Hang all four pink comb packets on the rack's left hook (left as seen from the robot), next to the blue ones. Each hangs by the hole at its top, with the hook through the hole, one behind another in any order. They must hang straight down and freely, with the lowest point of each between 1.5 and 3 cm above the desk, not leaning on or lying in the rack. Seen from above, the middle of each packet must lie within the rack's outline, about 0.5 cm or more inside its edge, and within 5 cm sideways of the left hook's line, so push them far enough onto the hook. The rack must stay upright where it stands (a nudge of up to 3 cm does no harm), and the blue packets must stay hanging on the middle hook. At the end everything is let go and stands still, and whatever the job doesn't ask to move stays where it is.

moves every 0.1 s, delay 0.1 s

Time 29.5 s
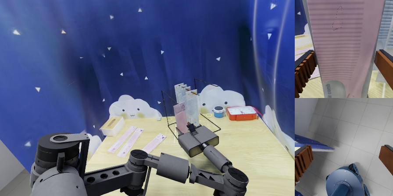C524 R610548168545583534515530406068 L516610392466500594594500534059 E556532

hold
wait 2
L501500503
L501499506
L500499505
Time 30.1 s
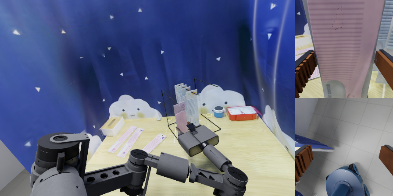C524 R610548168545583534515530406068 L516610393466500594594500534059 E556532

L500500503
L500501503
L499501504
L498500505
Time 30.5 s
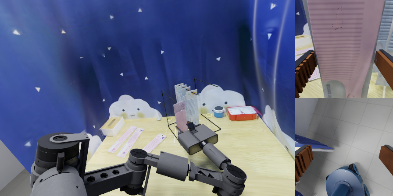C524 R610548168545583534515530406068 L516610395466500594594500534059 E556532

L498500505
L499500503
hold
hold
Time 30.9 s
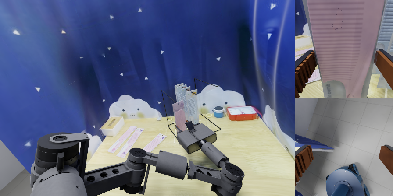C524 R610548168545583534515530406068 L516610396466500594594501534059 E556532

hold
L498502504
L497503509
L497502511
L497502510
L495501517
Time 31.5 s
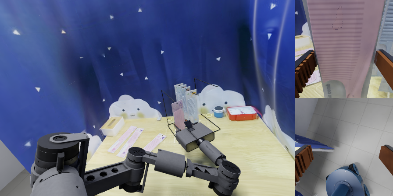C524 R610548168545583534515530406068 L515611400466500594594500534059 E556532

L493499525
L492499527
L492499526
L493499524
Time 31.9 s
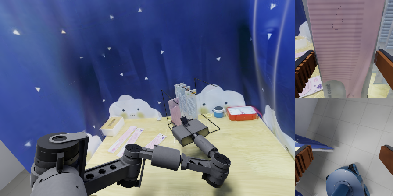C524 R610548168545583534515530406068 L512611410466500594594500534059 E556532

L493499522
L494500519
L494500518
L495499515
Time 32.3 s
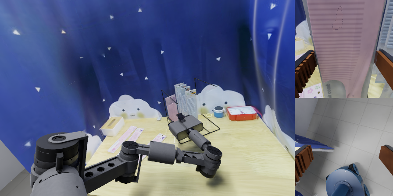C524 R610548168545583534515530406068 L509611418466500594594500534059 E556532

L496499512
L498500506500500500514
L500501502500500500510
hold
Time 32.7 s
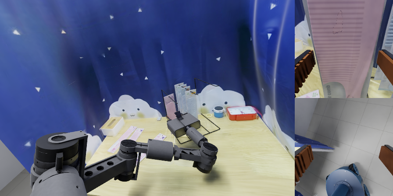C524 R610548168545583534515530406068 L508610422466500594594500534064 E556532

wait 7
L500500498
L501500495
L503500489
L504500484
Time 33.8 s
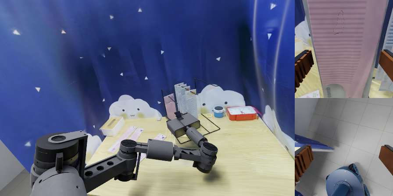C524 R610548168545583534515530406068 L507610422466499594594500534067 E556532

L502501484495503502500
L500503486490505503500
L492506490483506505500
L489507491478509506500
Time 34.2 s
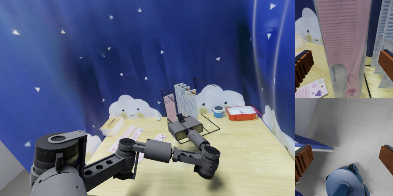C524 R610548168545583534515530406068 L509612414471510595596507528067 E556532

L484508494474511507500
L480510495472511509500
L476511496472512509500
L474512497472512508500
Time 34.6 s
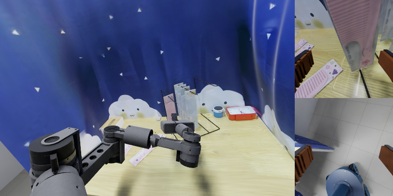C524 R610548168545583534515530406068 L502616411483544588596526505067 E556532

L469513498472512508500
L467514499471513507500
L464515499472513505500
L463516498472513504500
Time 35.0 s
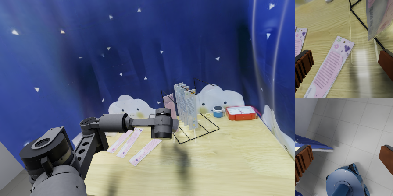C524 R610548169545583534515530406068 L490622410492576564591532472067 E556532

L464516497473513504500
L466516497474512502500
L468517497475512501500
L470517497476511501500
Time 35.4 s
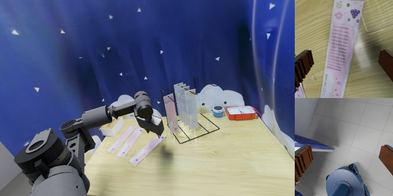C524 R610548169545583534515530406068 L475630408498596529580519442067 E556532

L476516497480509501500
L482516497483507501500
L490512497490504500500
L497508498496502500500
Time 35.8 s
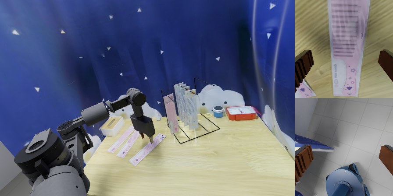C524 R610548169545583534515530406068 L466636407500600503571502430067 E556532

L499504500
hold
hold
hold
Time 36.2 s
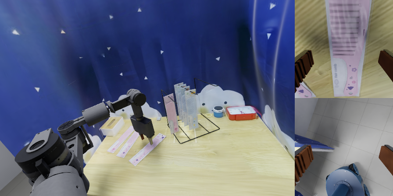C524 R610548169545583534515530406068 L465638406500600500570500429067 E556532

L501504500
L501509500
L501516500
L501521499500501500500
L501519499
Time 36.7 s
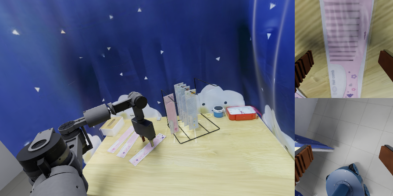C524 R610548169545583534515530406068 L466643406500600500570500429067 E556532

L500516500
L500511500
L500508500
L500504500500500500481
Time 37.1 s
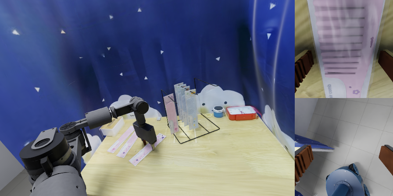C524 R610548168545583534515530406068 L466649406500600500570500428067 E556532

L500501500500500500481
L500500500500500500490
L500500500500500500490
L500500501500500500490
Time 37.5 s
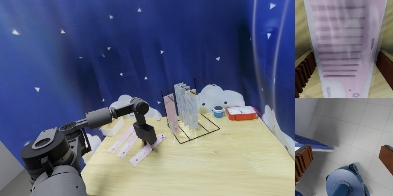C524 R610548168545583534515530406068 L466649406500600500570500428059 E556532

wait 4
L500497500
L500495500
L501488500505496501490
L502481500508493501490
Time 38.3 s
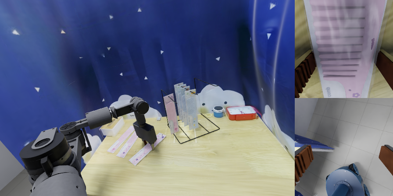C524 R610548168545583534515530406068 L466648406500600501571501429059 E556532

L503477500514489502490
L505474498519484502490
L506475495521484502490
L506477494521484502490
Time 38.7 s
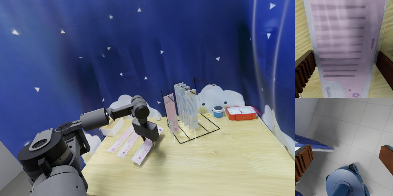C524 R610548169545583534515530406068 L468638405494597523583518447059 E556532

L508477491522484501490
L510477488522484500490
L514478483523485498490
L517477479524485497490
